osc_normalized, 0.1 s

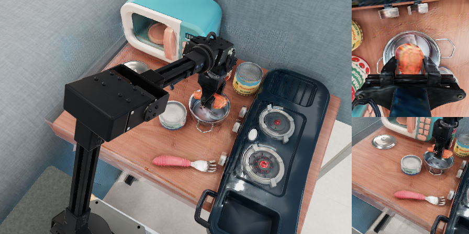R 388 -40 59, 0 0 -100, -100 2 0, 33. Camera 22 -170 610, 44 27 -86, 53 -85 0

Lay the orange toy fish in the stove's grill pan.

[0.000, 0.000, 0.000, 0.000, 0.000, 0.000, 1.00]
